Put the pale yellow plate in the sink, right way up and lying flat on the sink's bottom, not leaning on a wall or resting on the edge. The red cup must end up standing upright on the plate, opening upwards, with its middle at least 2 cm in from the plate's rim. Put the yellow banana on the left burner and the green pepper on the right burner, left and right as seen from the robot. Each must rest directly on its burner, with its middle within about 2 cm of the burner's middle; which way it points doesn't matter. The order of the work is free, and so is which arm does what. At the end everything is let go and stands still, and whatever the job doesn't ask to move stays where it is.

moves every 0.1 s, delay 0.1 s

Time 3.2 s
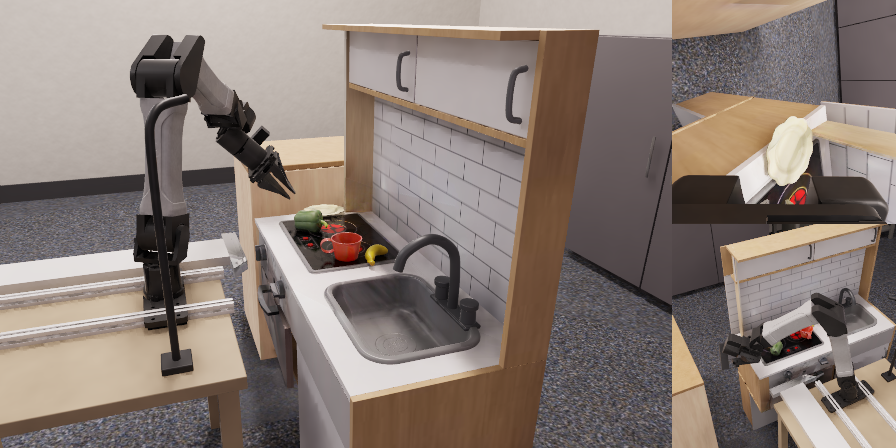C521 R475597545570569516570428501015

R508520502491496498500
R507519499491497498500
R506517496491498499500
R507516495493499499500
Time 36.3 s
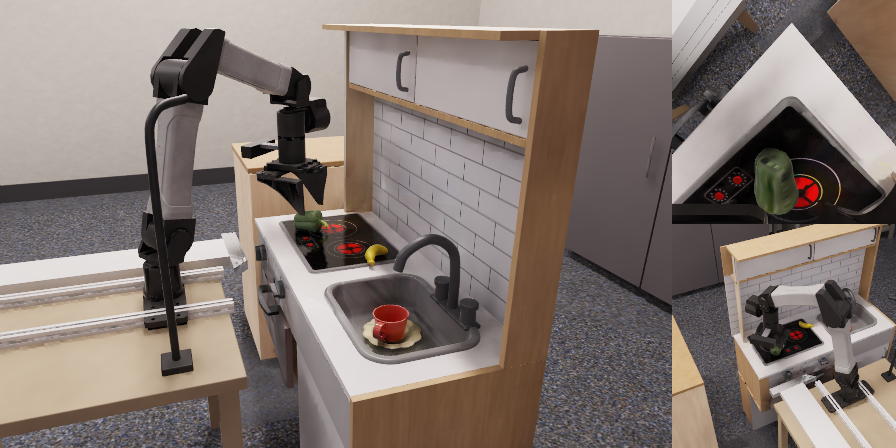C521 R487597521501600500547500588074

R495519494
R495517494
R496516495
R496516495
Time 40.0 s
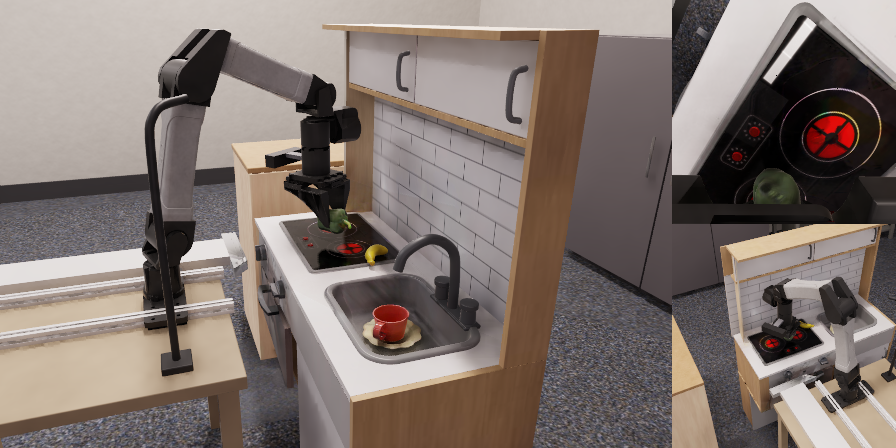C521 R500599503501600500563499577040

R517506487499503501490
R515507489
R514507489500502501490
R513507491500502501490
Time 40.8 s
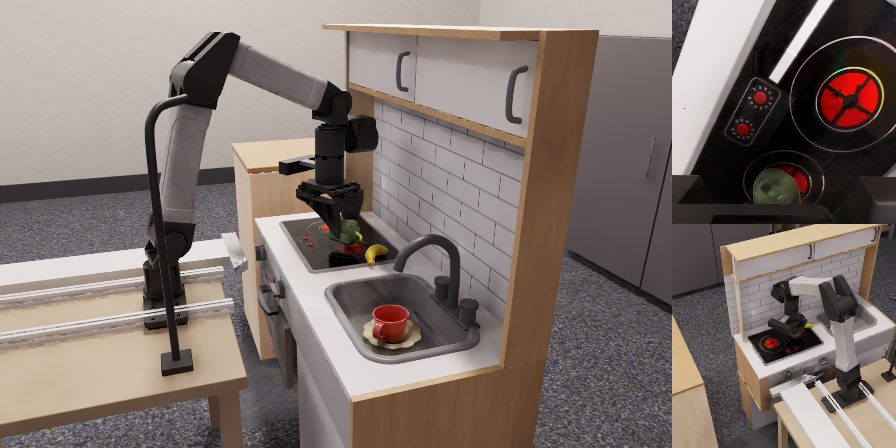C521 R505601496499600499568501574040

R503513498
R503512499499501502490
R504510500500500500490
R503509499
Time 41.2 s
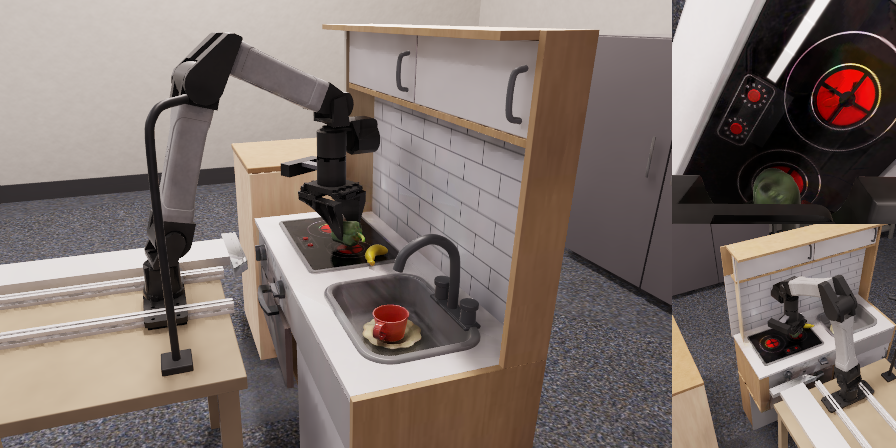C521 R506602496500600499568500573040

R501509498
R499508497
R500507498
R500507498
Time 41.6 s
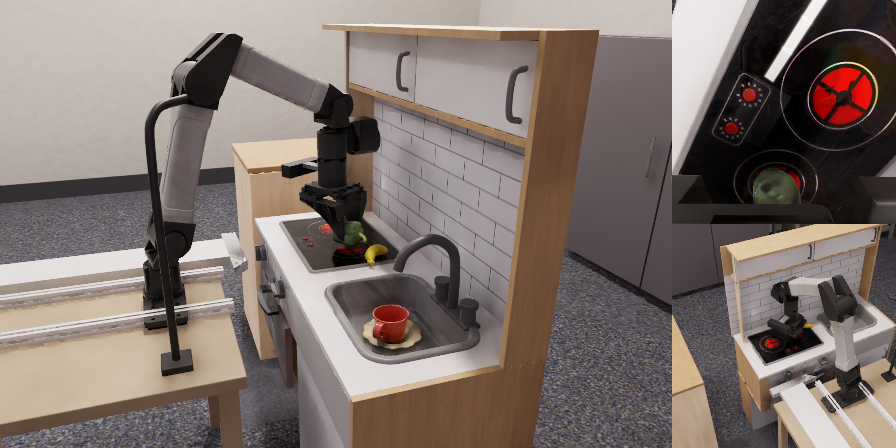C521 R506602496501600500568499574040

R500507498
R500506498
R499505499
R500502500
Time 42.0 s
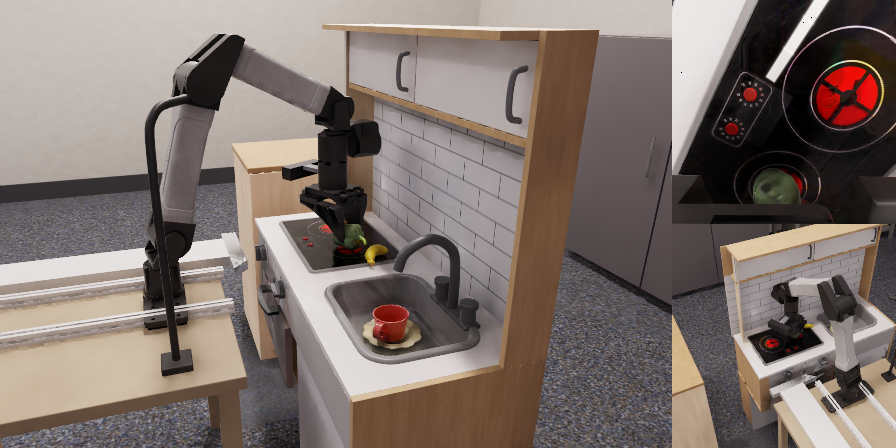C521 R506604496500600499568500573040

hold
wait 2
R501500500500500500527
R501500500500500500527
R500500500500500500525
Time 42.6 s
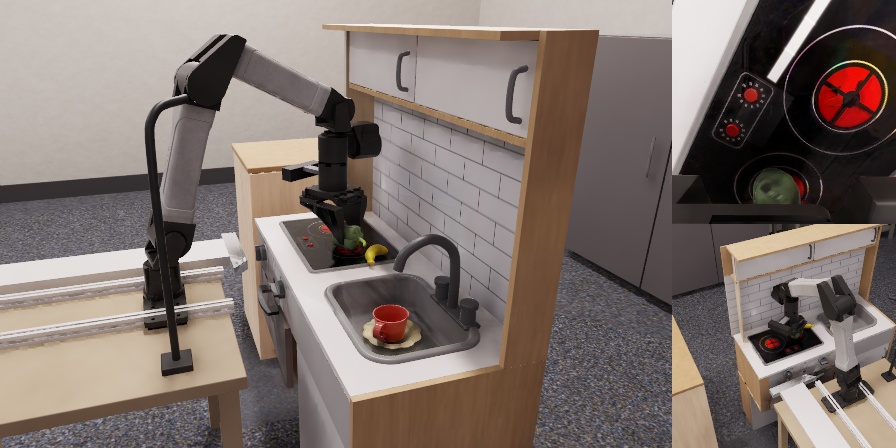C521 R506604496500600499568501574051

R501499500500500500505
hold
hold
hold
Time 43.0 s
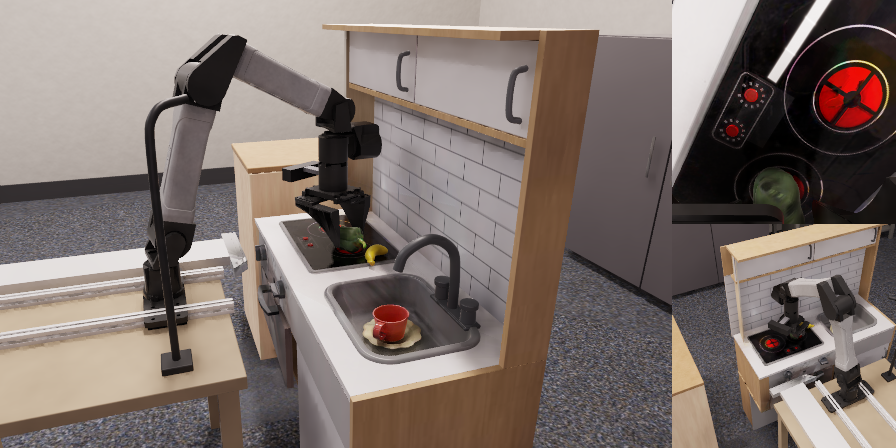C521 R506605496499600499568501574065

hold
R503487502501500498500
R505475504502500496500
R505464504502500496500
R502458504502500496500
R488464499502500497500
R475472494502500497500
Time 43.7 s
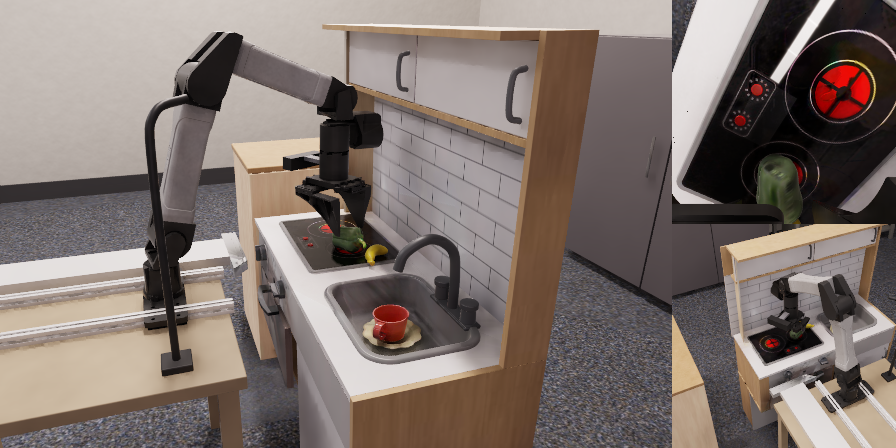C521 R506598495498600498568503574065

R477480494
R473489487502504500500
R470496483503507501500
R475498480507512501478
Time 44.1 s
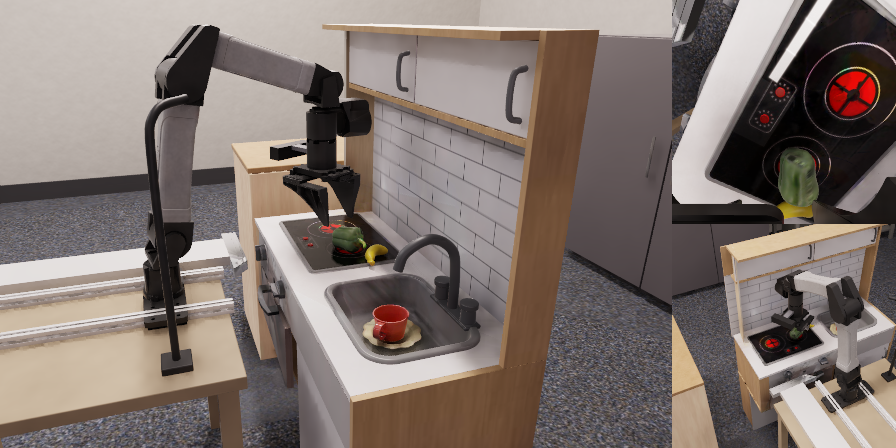C521 R500593492499600499568501573065

R486497479511516499478
R497498479514520499491
R498500480516520500509
R499500482517521501500
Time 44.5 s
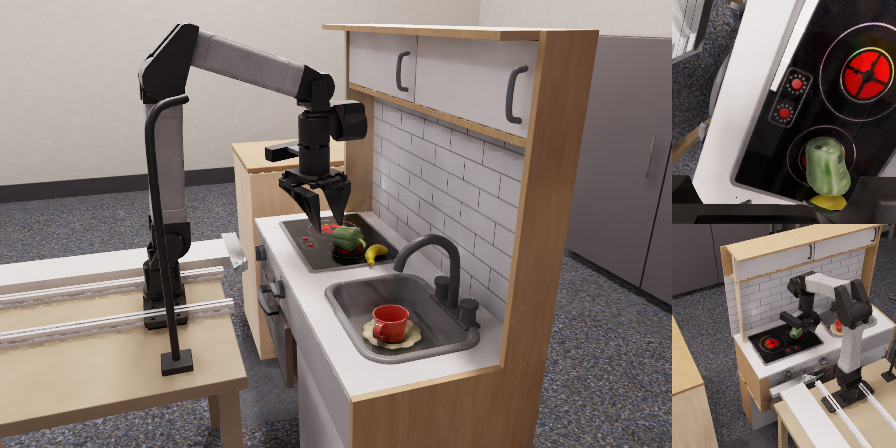C521 R497594484499600508579496561045

R499499484517520500500
R500499485517520500500
R500500485517520501500
R505499489517521500500
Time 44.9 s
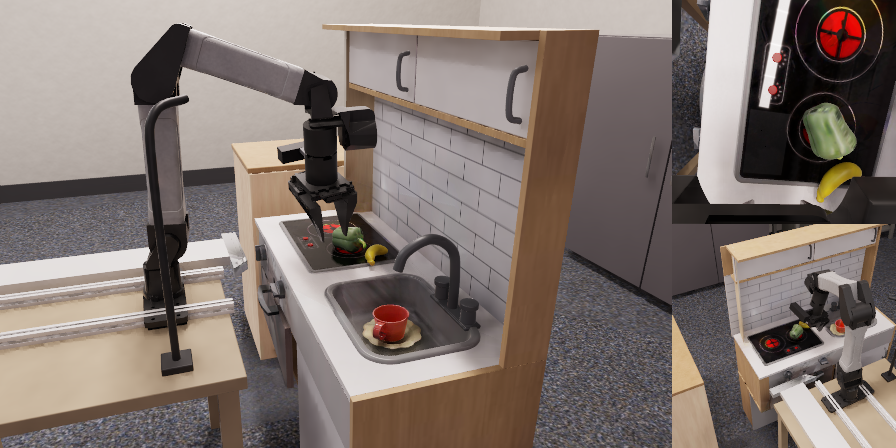C521 R499595475502597523591489540042

R510498493517521500500
R512499501517520501500
R515499506518521502500
R518498511517520501500
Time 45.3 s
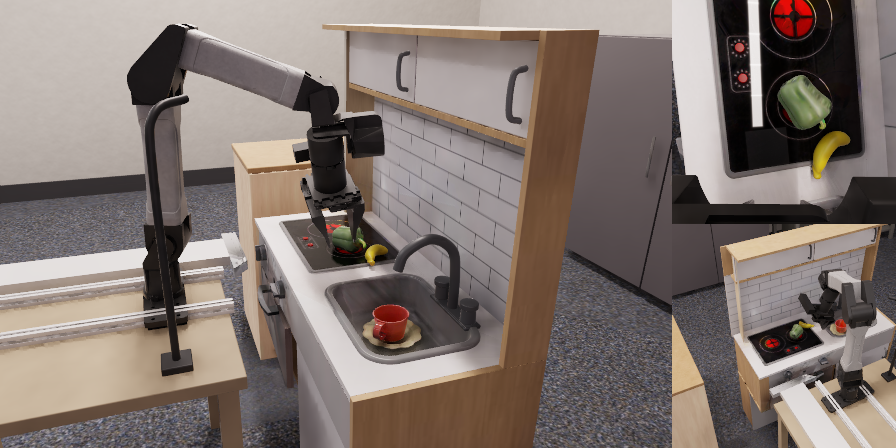C521 R503595471509593536597484517042

R519494512515518501500
R518492512513516500500
R513492509509511500500
R509493507508510501500
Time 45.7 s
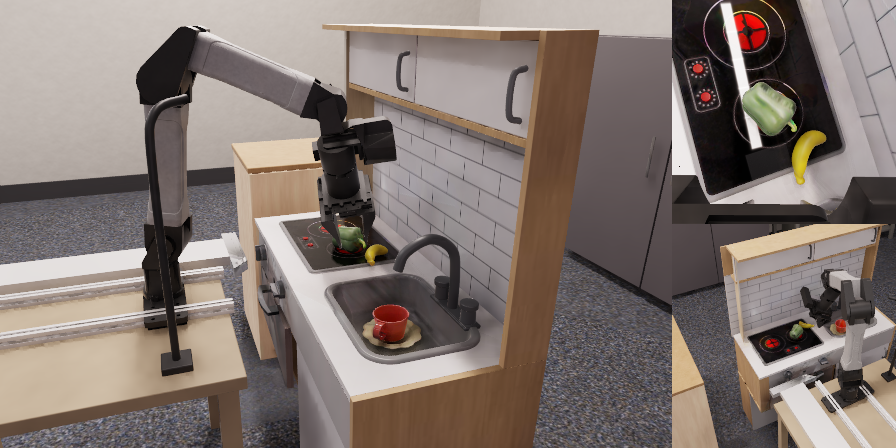C521 R508596473515588546599484499042

R510493506507510500500
R513493506507510499500
R513492506507510500500
R510493505506508500500
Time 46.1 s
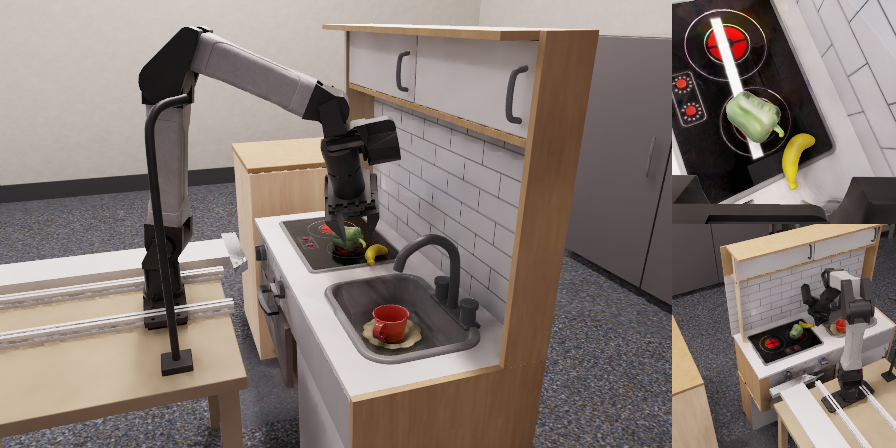C521 R510596474519585549598485489042

R509493505506508500500
R508493505506507499500
R507493504505506499500
R504494504504504500500
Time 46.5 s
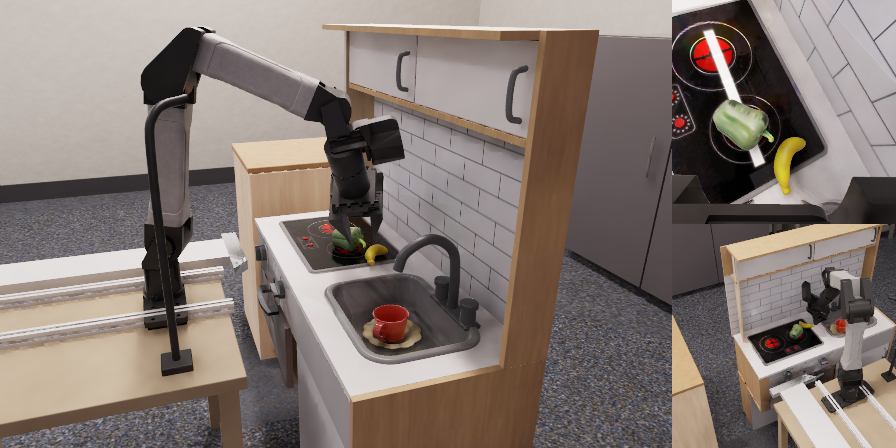C521 R513596475522583552597485483042

R502495503503503500500
R503495502
R503496502
R503496502
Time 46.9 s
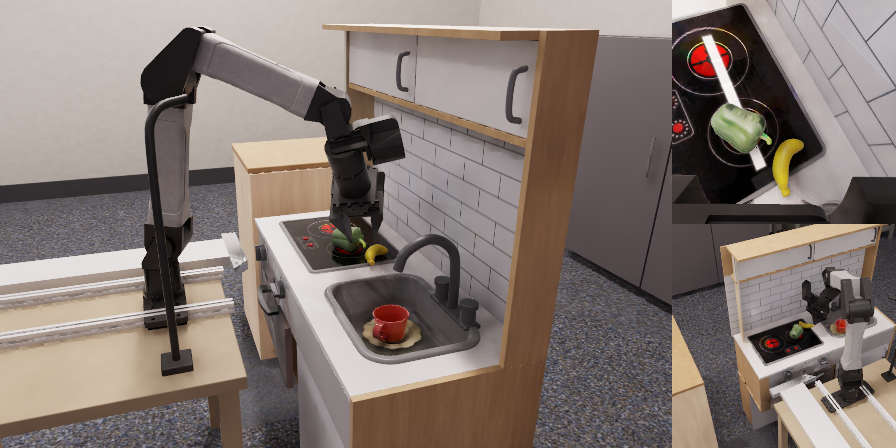C521 R513595475522582553597486480042

R502496502
R502496501
R502497501
R502497500
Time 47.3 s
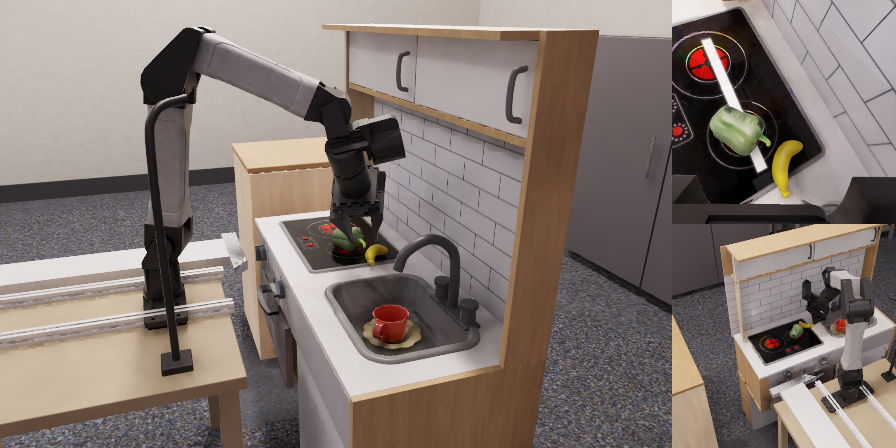C521 R513595476523581554597487479042

R502497500
R501497500
R501498500
hold
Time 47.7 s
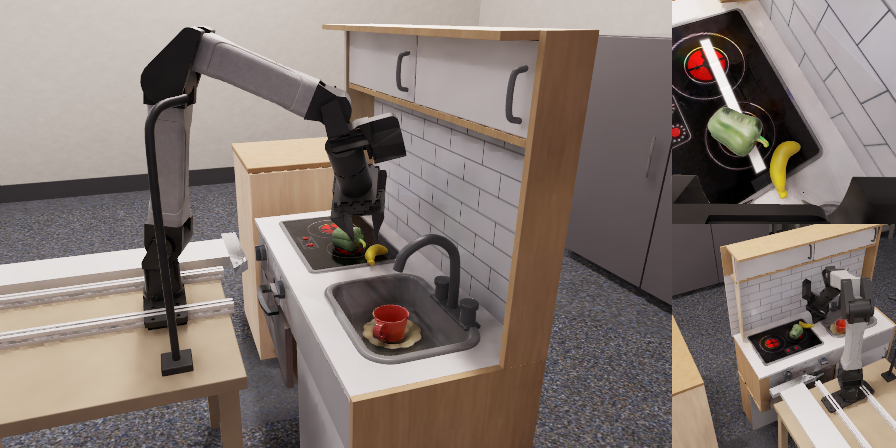C521 R513595476523581554597486479042

hold
R500506503499499501500
R499512507
R501519511
R498526513500499504500
R491530513499499508500
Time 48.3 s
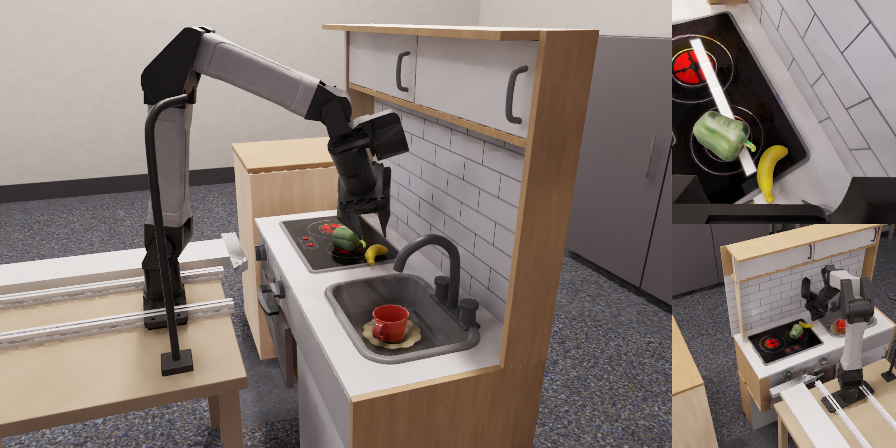C521 R517594477528579554596481479042

R487532511499500509500
R489529509499500507500
R489527508498500506500
R488527507498500507500
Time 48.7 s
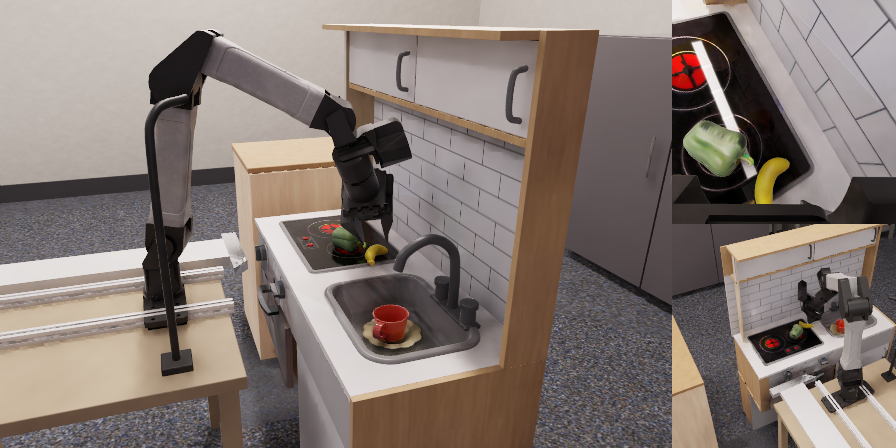C521 R518598480527579555596482479042

R487524505498500507500
R488524504498500507500
R490523505498500506500
R490523505498500506500
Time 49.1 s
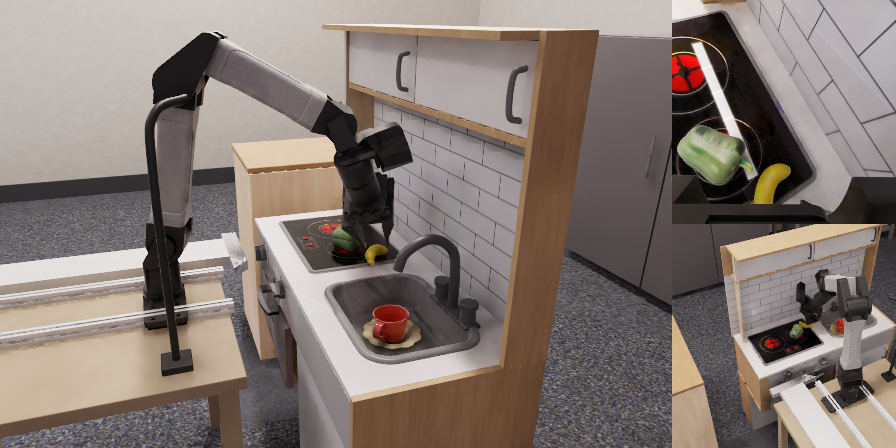C521 R519600482527579555596482478042

R489521504497500506500
R489519502497500505500
R489518501497500505500
R488518501498500506500
